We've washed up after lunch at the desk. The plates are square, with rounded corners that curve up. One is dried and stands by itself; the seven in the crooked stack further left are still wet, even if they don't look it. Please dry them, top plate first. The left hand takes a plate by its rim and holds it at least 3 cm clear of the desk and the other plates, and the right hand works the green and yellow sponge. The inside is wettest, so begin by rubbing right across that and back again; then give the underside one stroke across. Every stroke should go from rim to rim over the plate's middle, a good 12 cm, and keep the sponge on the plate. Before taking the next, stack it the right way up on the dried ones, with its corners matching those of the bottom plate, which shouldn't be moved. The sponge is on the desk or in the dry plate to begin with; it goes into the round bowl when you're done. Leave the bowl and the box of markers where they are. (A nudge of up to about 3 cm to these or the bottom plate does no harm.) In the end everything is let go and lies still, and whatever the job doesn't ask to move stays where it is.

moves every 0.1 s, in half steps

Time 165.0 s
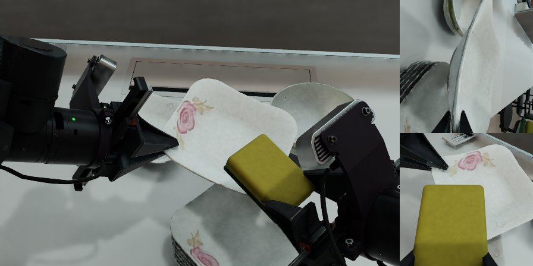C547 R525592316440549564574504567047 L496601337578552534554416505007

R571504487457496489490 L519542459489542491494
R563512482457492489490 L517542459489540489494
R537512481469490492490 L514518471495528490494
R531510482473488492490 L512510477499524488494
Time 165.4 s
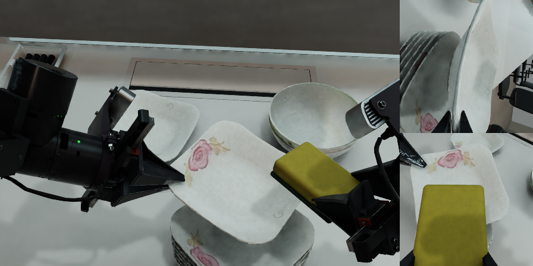C547 R535592316443564552575514565047 L497609331584552515552415503007

R531504486475488492490 L513510479499522488494
R531504486477490494490 L510516477497522488494
R521504484482490495490 L509508481499516490494
R515502487486490497490 L509502485501514490494
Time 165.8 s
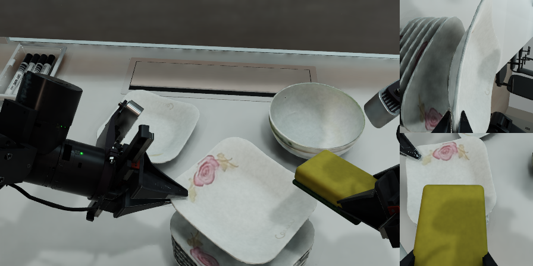C547 R542593315445573540573519565047 L498613328587549506549413499007

R513500489486490499490 L509500485501514492494
R513500489488492499490 L507502485501514492494
R511500487488492499490 L507500485499512492494
R509500487488492499490 L507502485499512492494
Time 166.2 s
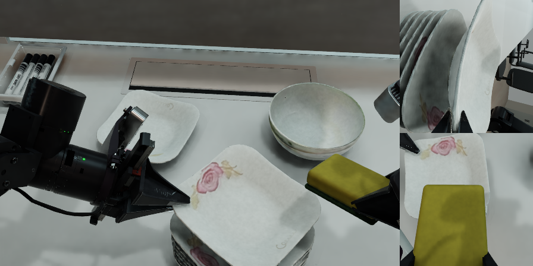C547 R545593315446577534572522566047 L499615327588547502547412497007

R509500489488492499490 L507500485499512490494
R505500490490492501490 L505498486499512492494
R501498490494494502490 L505494490499508492494
R495498490496496502490 L503492492500506494494
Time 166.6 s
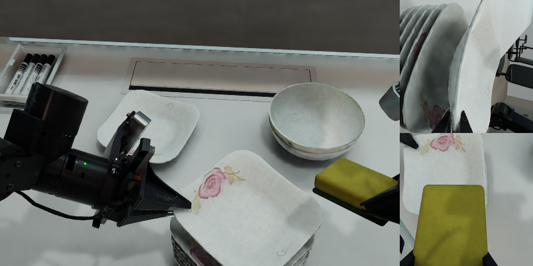C547 R547593314446579530571524566047 L499617326589546500546411496007

R493496490 L503490492500506494494
R495498492 L503490492500506494494
R495498492 L503490492500506494494
R496498494 L503490492500506494494
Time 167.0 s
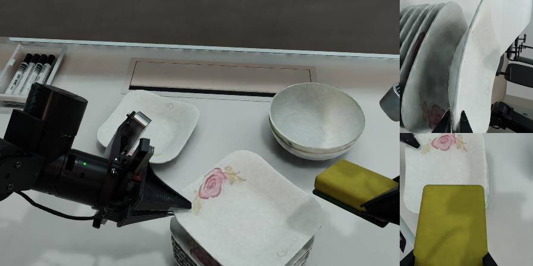C547 R547593314446579529571525566047 L499616326589545499545411496007

R498498496 L504492494500504496494
L502496498
hold
hold
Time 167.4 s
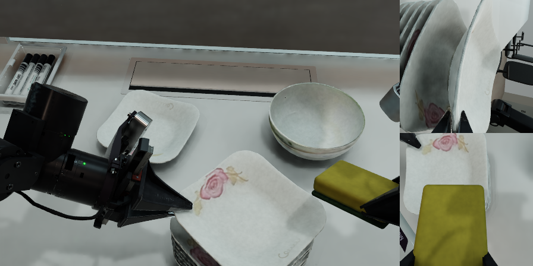C547 R546593313445579528570525567047 L500616325590544498544410496007

hold
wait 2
L502514504502502500494
L503528508502504500494
L501534508
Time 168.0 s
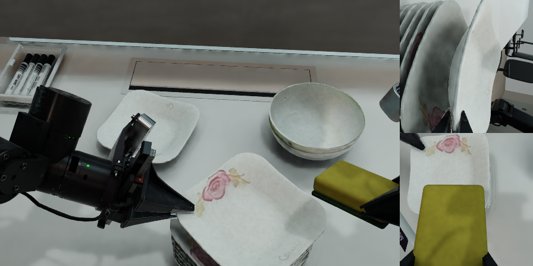C547 R546593313445579528570525567047 L500618326590544497543410494007

L498532502
L500522500
L500516500
L500508500
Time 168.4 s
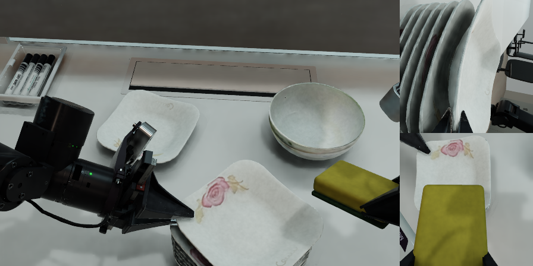C547 R546593313445579528570525567047 L500622326590544497544410494007

L500506498
L500504498498502500514
L500504498498502500512
L498506500498500500509
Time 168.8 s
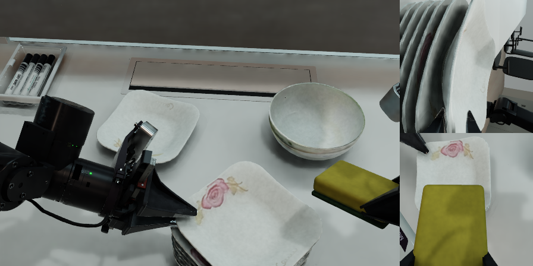C547 R546593313445579528570525567047 L500621326591542495541409493018

L496512502
L496510502
L498508500
L494512502
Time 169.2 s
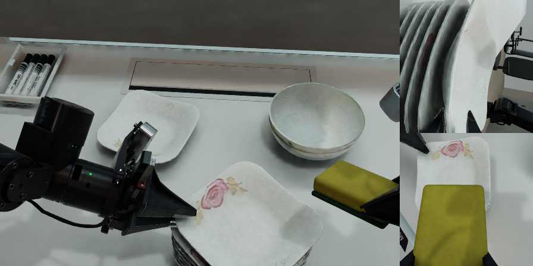C547 R546593313445579528570525567047 L500622326591542495542409493018

L492514503
L482510503
L474504502
L458498501
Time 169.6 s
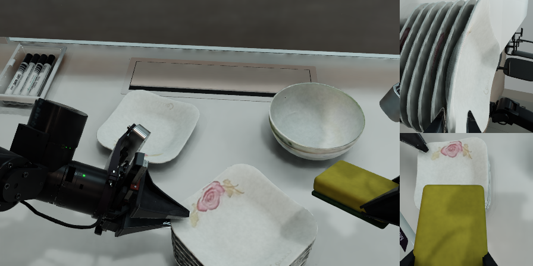C547 R546593313445579528570525567047 L497623327590543496542410494018

L446492500
L439498512499496508500
L438504524497494510500
L439512538495492514500
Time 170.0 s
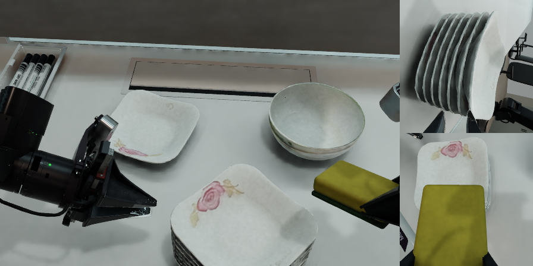C547 R546593313445579528570525567047 L486622331589546499546411496018

L441518544493490517500
L456518531493492515500
L458522533493492517500
L453526543491490519500
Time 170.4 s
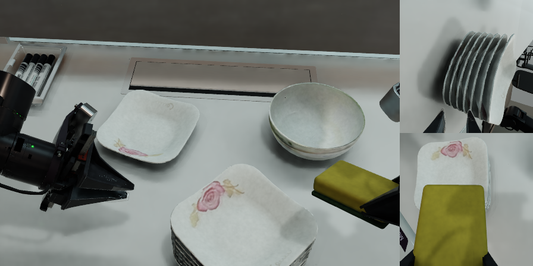C547 R546593313445579528570525567047 L478625339585553502553415502018

L453526543493488519500
L455526545491488519500
L455526549491488519500
L455528547491488519500
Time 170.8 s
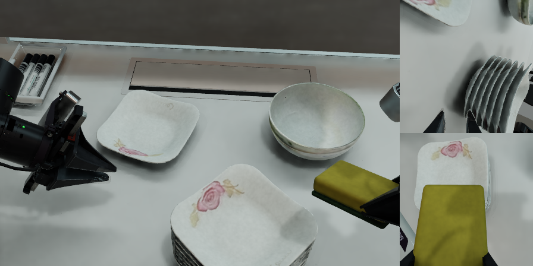C547 R546593313445579528570525567047 L470628349579561506560421510018

L455530549491486519500
L458530553491484517500
L461528549493484515500
L466528553495482510500
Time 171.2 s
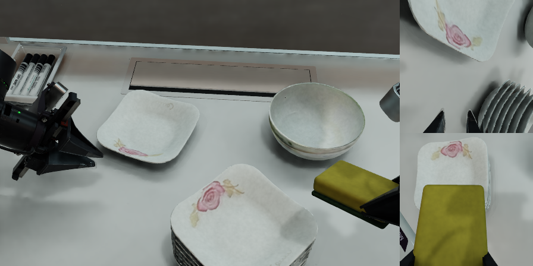C547 R546593313445579528570525567047 L464632359574567510565426517018

L468528556497482508500
L472526554498482506500
L480516533498488506500
L488512529502490502500
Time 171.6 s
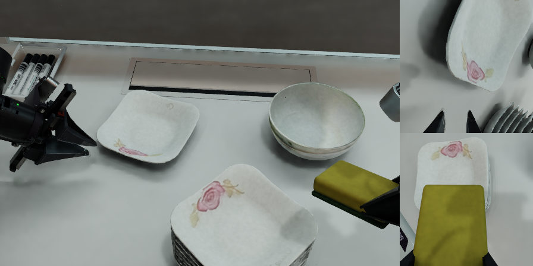C547 R546593313445579528570525567047 L459637368571568517564427524018

L492512531506490498500
L494512530508488497500
L494510525506490496500
L495508520504492496500
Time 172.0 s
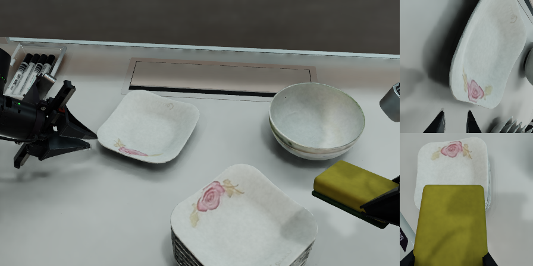C547 R546593313445579528570525567047 L458638374571566525562425523018

L497508516502494496500
L497506514502494498500
L497506514502494498500
L497506514502494496500
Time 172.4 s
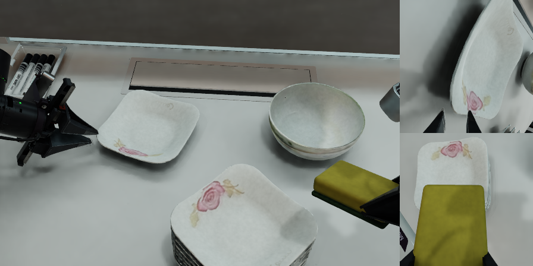C547 R546593313445579528570525567047 L458639377571564529560423523018

L497506508
L498504502
hold
hold
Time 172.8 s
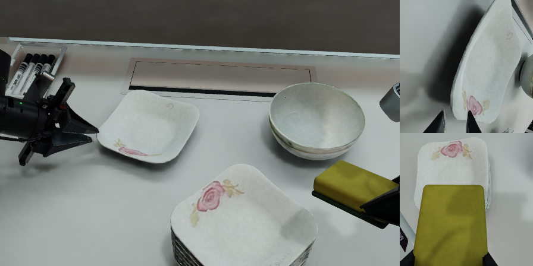C547 R546593313445579528570525567047 L458639378572563530558422524018

L498502498
L498502498
L500502498
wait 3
L508510505
L519520513
L523522516
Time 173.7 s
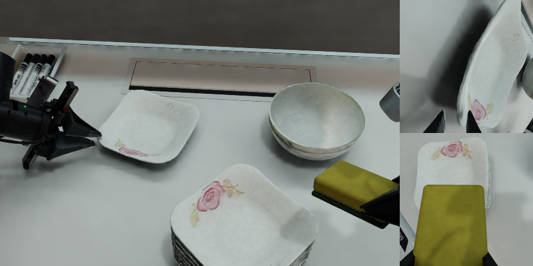C547 R546593313445579528570525567047 L460643378572563528558423526018

L527516518
L519510517
L511508513
L507494512508498493500
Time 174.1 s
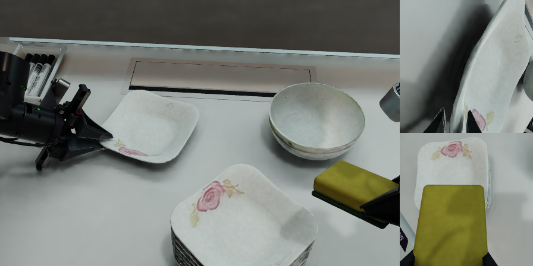C547 R546593313445579528570525567047 L463645380573562528557422525018

L507480512511498483500
L511468509512500475495
L511460509514500473495
L507468510513500483484
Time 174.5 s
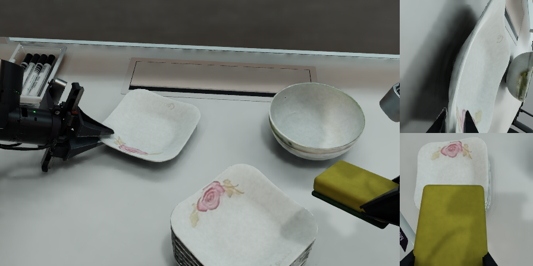C547 R546593313445579528570525567047 L464642380580551532546414522012

L505478508509500491486
L506482506506502498492
L506484504506502498492
L506484504506502498492
L506474504508502497492
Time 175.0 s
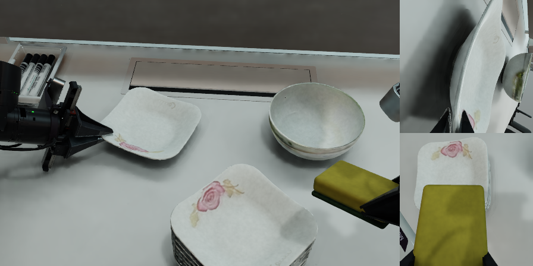C547 R546593313445579528570525567047 L465641381580550533545413522009

L506464504508502497492
R496500500 L504450504506502498492
R490500499 L502442504
R486502499 L513432487502506500492
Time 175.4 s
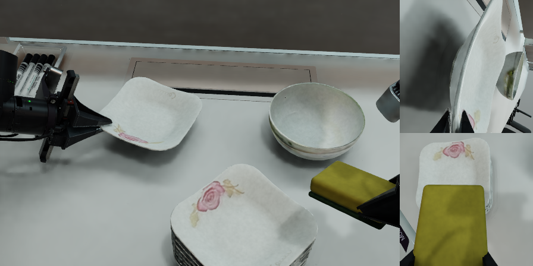C547 R545593313444578528569526567047 L465634381580549533545413521009

R484502499498502498490 L522426472504512502492
R486502499 L533430458504516506492
R486502499 L535434453504518506492
R490502501 L529448460502516506492
